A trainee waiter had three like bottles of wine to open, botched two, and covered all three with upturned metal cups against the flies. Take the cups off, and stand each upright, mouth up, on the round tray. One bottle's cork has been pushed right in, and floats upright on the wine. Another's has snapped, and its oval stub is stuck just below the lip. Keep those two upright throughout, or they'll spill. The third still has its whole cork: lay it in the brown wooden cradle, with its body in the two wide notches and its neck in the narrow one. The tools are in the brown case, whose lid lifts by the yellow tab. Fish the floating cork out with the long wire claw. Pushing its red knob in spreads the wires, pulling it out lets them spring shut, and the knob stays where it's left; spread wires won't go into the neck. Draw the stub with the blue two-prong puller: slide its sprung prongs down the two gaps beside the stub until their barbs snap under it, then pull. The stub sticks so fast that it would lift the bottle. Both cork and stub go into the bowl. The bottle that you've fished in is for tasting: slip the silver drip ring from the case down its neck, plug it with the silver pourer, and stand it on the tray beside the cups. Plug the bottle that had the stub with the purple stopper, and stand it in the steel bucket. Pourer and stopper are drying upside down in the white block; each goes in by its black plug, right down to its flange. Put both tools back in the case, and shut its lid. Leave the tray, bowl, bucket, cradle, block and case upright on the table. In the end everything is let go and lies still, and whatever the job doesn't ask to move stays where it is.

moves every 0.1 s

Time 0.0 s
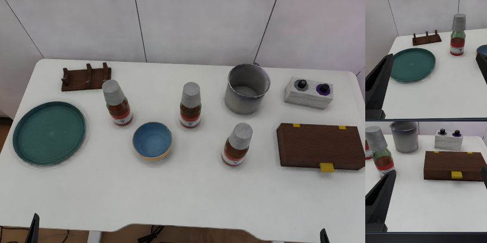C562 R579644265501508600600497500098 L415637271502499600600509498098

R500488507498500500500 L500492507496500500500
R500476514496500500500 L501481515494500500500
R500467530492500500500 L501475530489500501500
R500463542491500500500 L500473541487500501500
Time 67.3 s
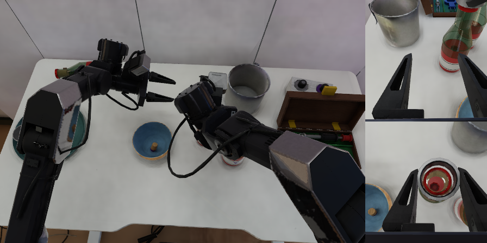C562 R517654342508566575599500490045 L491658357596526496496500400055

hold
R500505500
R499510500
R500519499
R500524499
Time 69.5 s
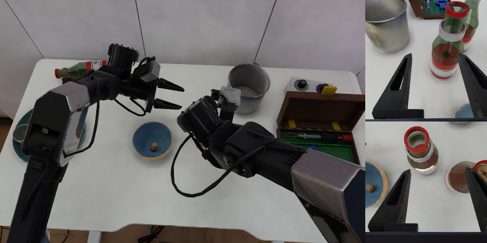C562 R523649326511575566598503480063 L499660350596526489488499401055

R550476484485517512495 L537500468500508500500
R559493492483520514495 L526500476500506500500
R565513500482522513491 L512500489500503500500
R563525505483523514494 L504500497
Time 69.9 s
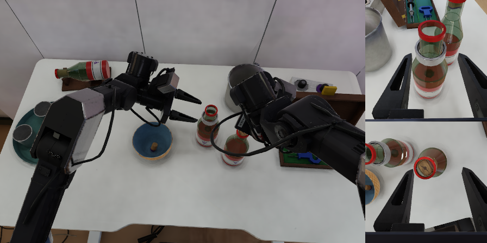C562 R544648323508589545588515454055 L508660342595526481481499402055

R561535508483524514492
R560541508482525514494
R556545508482527516492
R554547507482528517495
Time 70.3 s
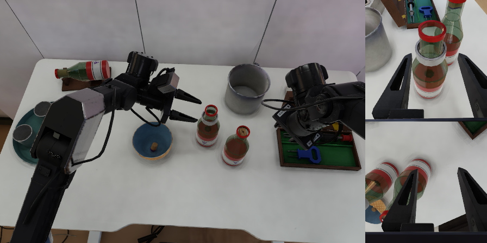C562 R565663326497598522562519424045 L508660342595526481481499402055

R552550506481530519500
R551551505481532521500
R547547503482534522500
R542544500483535522500
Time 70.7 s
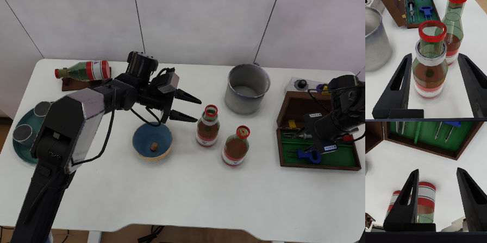C562 R583681327471596504518510402044 L508660342595526481481499402055

R530533498487527517500
R520523497491519512500
R508510499496509507500
R504503501499503502500
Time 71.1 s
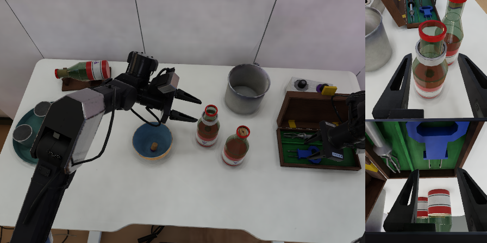C562 R590689325458591502494500400044 L508660342595526481481499402055

hold
hold
hold
R500510501 L512500499
R500520501 L524501498
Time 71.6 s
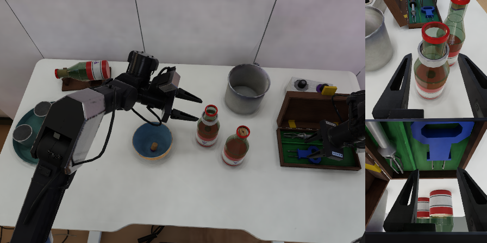C562 R590690326459591504494501400044 L510659342595526483483498402055

R499524499 L528503494
R498524496 L526506492
R499514497 L514506496
R499506498 L506503499
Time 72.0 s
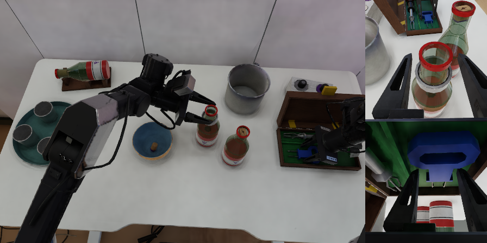C562 R590697326458591503494500400044 L518660340595526482481499402055

R499503499500500500460 L502501500500500500460
R499503499500500500460 L502501500500500500460
R499502498499500501472 L501501500500500500460
R499501499499500501478 L500501500500500500467
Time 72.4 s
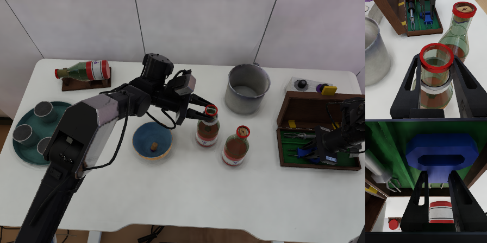C562 R590698326458591503494501400023 L519660340595526482481499402034

R500501499500500500478 L500501500500500500467
R500502499500500500478 L500501500500500500467
hold
L498489501
L496477502
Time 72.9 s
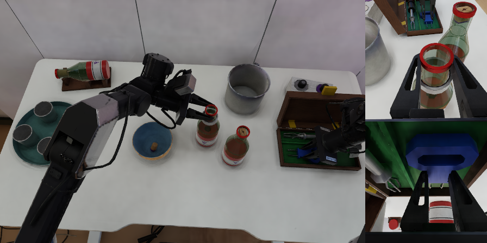C562 R590698326458591503494501400023 L518660340595527482482498402034

L485468507500496500490
L475459511502493499490
L463454516504490498490
L457456516503489498490
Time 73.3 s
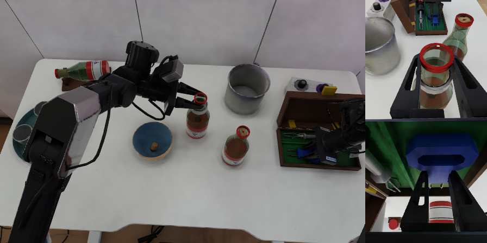C562 R590698326458591503494501400023 L509649345596528491492497400034

L453464513502490498490
L451470511502490499490
L449474510502490499490
L448476509502490499490
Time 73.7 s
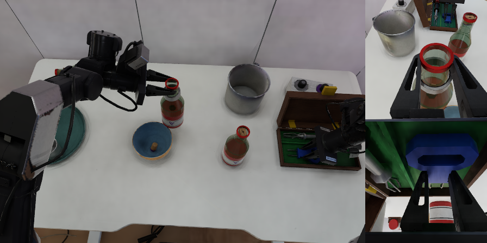C562 R590698326458591503494501400023 L490641350596528505506496400034

L447481507502490499490
L446485506502490499490
L446488504502490499490
L445490503502490499490
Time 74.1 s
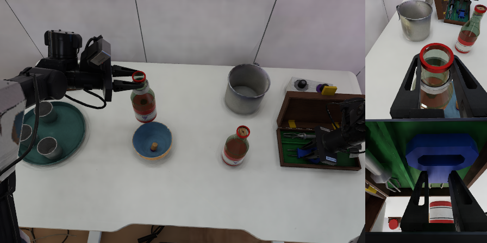C562 R590698326458591503494501400023 L470639352594528518520496402034

L445494502502491499490
L445497501502491499490
L446500500501491499490
L447502499501491499490
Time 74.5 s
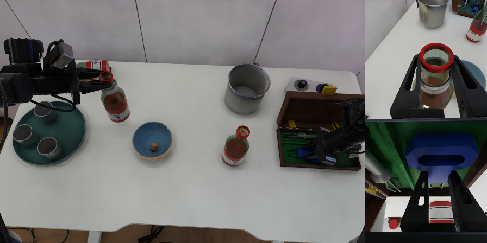C562 R590698326458591503494501400023 L449640353591527530532497405034

L447504498502490499490
L447506497502490500490
L448507495502491500490
L449509495501491499490
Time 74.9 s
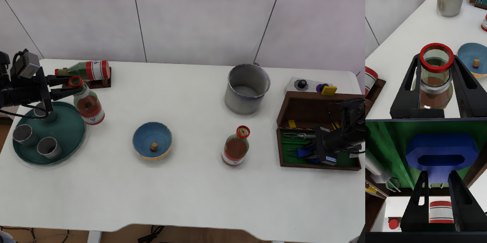C562 R590698326458591503494501400023 L427645353586527543545498411034

L449513494500490499490
L450517493500490499490
L459514493500492499490
L467511494501494499490
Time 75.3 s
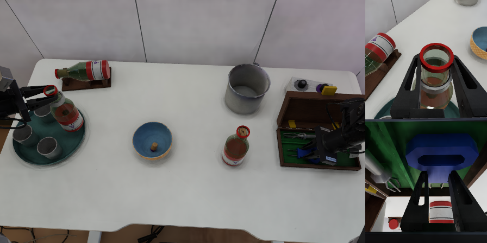C562 R590698326458591503494501400023 L411652351581528552555498416034

L483503496501497499490
L494498498
L500495499
L501495499
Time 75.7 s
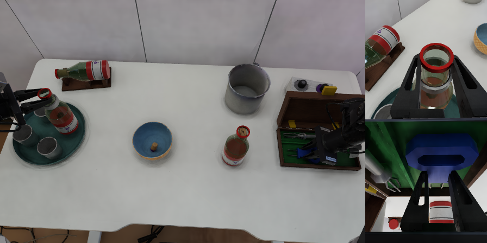C562 R590698326458591503494501400023 L408653350579528554557497418034

L501494499
L501494499
L501495499
L500497500
hold
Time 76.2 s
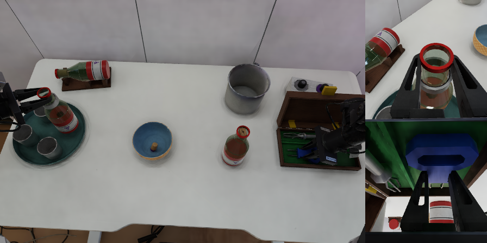C562 R590698326458591503494501400023 L408652350580527554557498418034

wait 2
L500510500
L499520499
L499524499
L500521498
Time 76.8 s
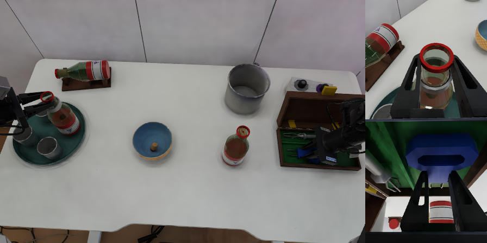C562 R590698326458591503494501400023 L408657350580526554556498417034

L501511499
L500504500
L500503500500500500523
L500504500500500500523
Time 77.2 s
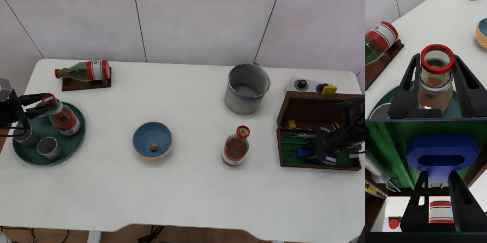C562 R590698326458591503493501400023 L409658350580526554556499417045

L500505500499500500519
L500506499
L500506499
L499506499
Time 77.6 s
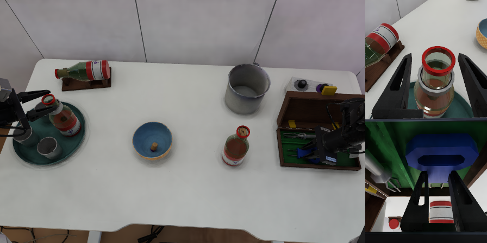C562 R590698326458591503493501400023 L409658350580525554556500417055

L499506500
L500505500
L500503500
hold
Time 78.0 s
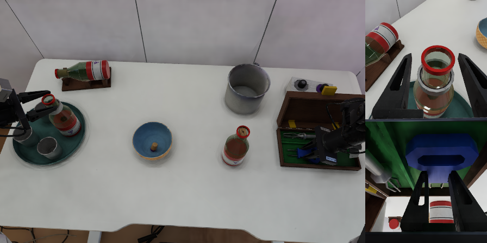C562 R590698326458591503493501400023 L409658350580526554556500417055

hold
R500485500 L493500495
R500470500 L486498490
R499458501506494495490 L480495488
R500450503514489490490 L478493488
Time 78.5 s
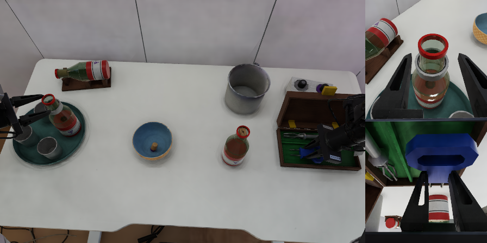C562 R590690325461592503498502400023 L404658346580527553555500417055

R493447502522480483490 L485485483
R489448499526474478490 L492476478499500499500
R479446498529471476490 L517472476499505501500
R475445498529472476490 L537468478499508503500
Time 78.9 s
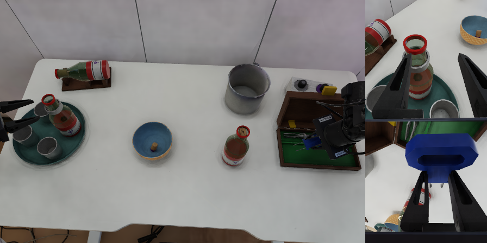C562 R585673325486596525539528412023 L405650337582528550553498415055

R467445498529471477490 L559477483500510504500
R463446499529471477490 L571487487500511504500
R456448499528471477490 L576497490501512504500
R452450499528471478490 L575501491501512503500
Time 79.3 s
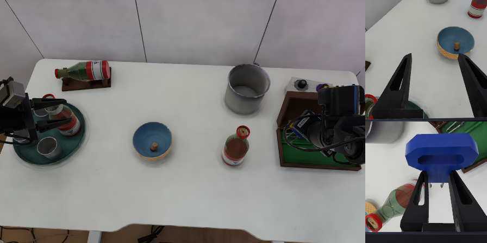C562 R571655327502583556580533449023 L430646334586533539541499409055

R445453498528470478490 L575505491502512503500
R442457497529470478490 L575507492502511502500
R438464494527471479490 L576508492502510500500
R438470492526472480490 L575510491502510499500
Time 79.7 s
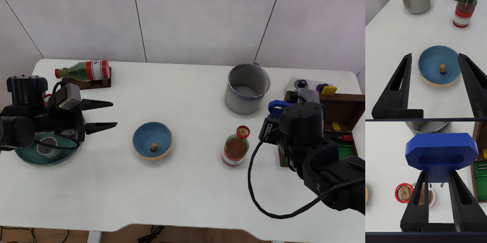C562 R549642327496556583599511497023 L459648332590533529530502405055

R449479492520478485490 L575513491502511498500
R463487492514485490490 L574516492501510498500
R483492495507493495490 L573518491500510497500
R495495497502498500490 L573516490501510496500
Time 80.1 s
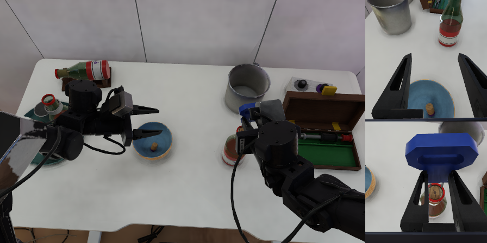C562 R536639325487544589599497516023 L487653330594529519519503402055

R501493499 L573517492501510494500
R501492499 L574516491500510493500
R501492500 L572518491499509493500
R501492500 L571517490499510492500
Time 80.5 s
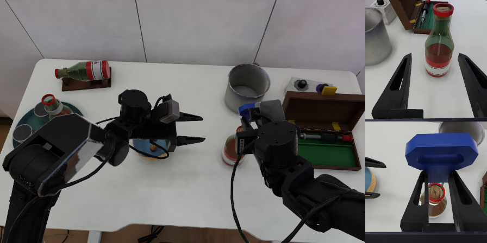C562 R536639325487544589599497516023 L514659327598520508508501400055

R501494500 L555514492499508493500
R501495500 L541511494499506495500
R500496500 L521506497500503498500
R500498500 L507501500
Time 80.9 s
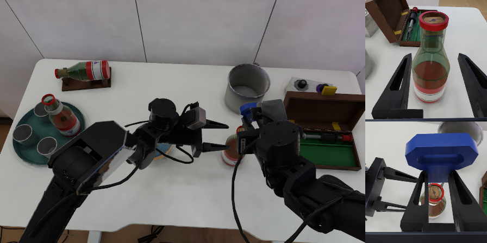C562 R536638325487544589599497516023 L528664325599515501501498400055

L501498500
L501498501
L501498501
L501498501
L500499500
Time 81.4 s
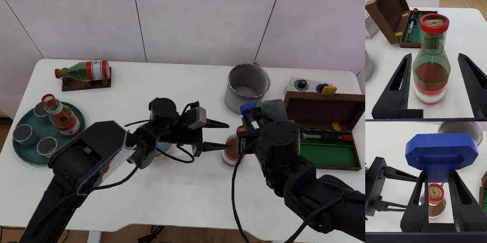C562 R536638325487543589599497516023 L528663325599515501501499400055

hold
L512499500
L523499501
L527498499
L525503497
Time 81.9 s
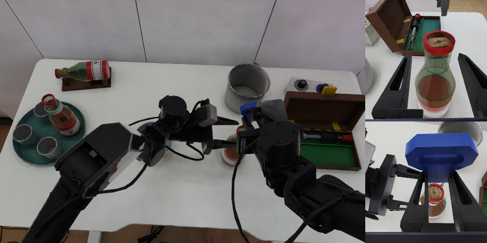C562 R536638325487543589599497516023 L535661326599514502502500400055

L514503498
L506502498
L502502499499500500460
L502502500499500500460
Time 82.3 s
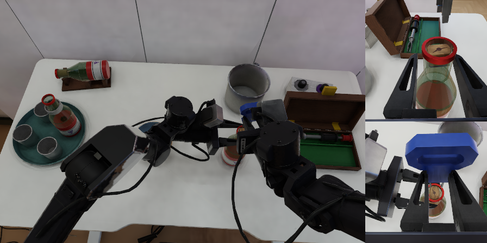C562 R536638325487543589599497516023 L538661326599514501501500400037

L502502499500501500460
L502501499500501500469
L501501499500500500469
L501502499500500500469
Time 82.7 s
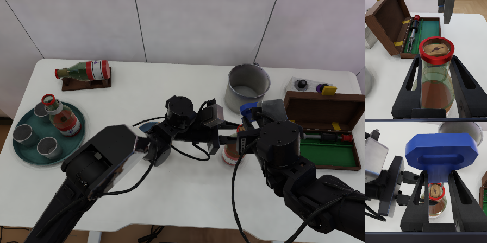C562 R536638325487543589599497516023 L538661326599514501501500400032

L501502498
L501502499
L501502499
L501501499
R500507502500502500490
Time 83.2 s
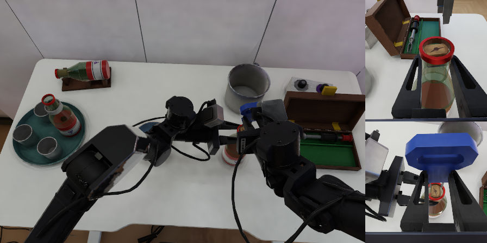C562 R536637325487543589599498515023 L538661326599514501501500400032

R500514504499504500490
R500519502498503500490
R500522500
R500513499
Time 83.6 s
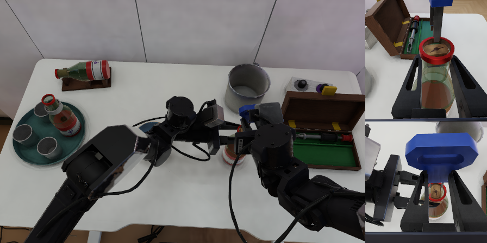C562 R536643326490544589599498512023 L538661326599514501501500400032

R500507500
R500503500
hold
R500502500
R500502500
hold
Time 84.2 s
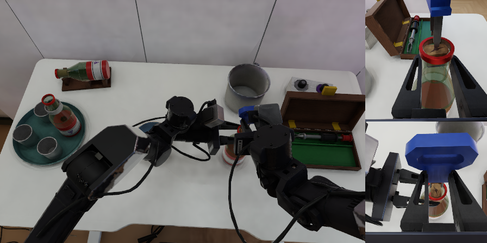C562 R536643326490544589599498512023 L538661326599514501501500400032

hold
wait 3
R500502498
R500504497
R500503498
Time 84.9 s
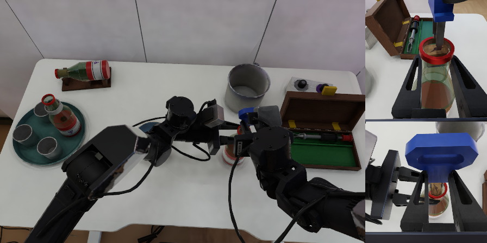C562 R536644325490544589599498512023 L538661326599514501501500400032

hold
hold
hold
R500502500
R500505500
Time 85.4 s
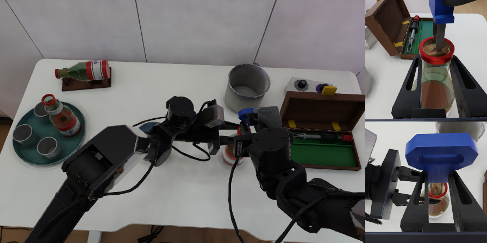C562 R536644325490544589599498512023 L538661326599514501501500400032

R500508500
R500508500
R500505500
R500503500
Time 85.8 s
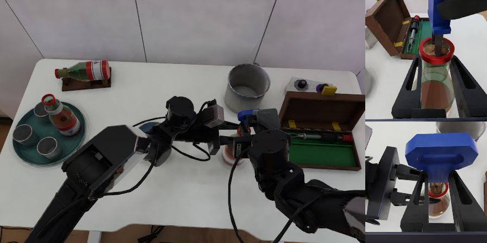C562 R536646325490543590599498512023 L538661326599514501501500400032

R500502499
R500502499
R500502499
R500502500
R500506500
R500510500
R501513499
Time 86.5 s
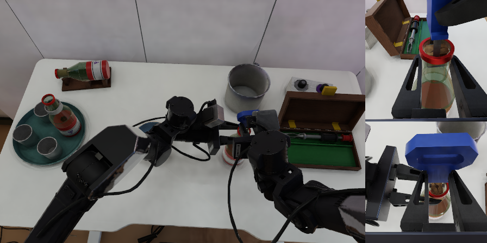C562 R536648326490543590599499512023 L538661326599514501501500400032

R501514499
R500513499
R500511500
R500507500 L500509500
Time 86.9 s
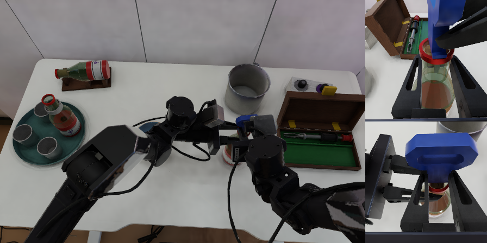C562 R536652325490543590599498512023 L538661326599514501501501400032

R500503500 L500517500
R500495500 L500516500
R499489500 L499514500
R499485499 L499514500
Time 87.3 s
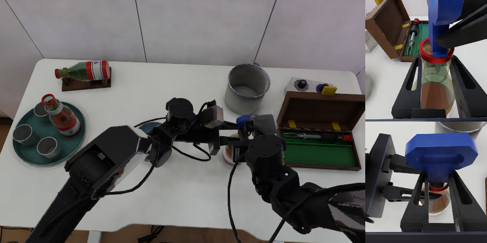C562 R537652325491545589599497512023 L539661326599511501500501400032

R499481500 L499514500
R499476502 L498514500
R498473503503500502490 L498514501498499502490
R497467504505500503490 L497514502498499503490
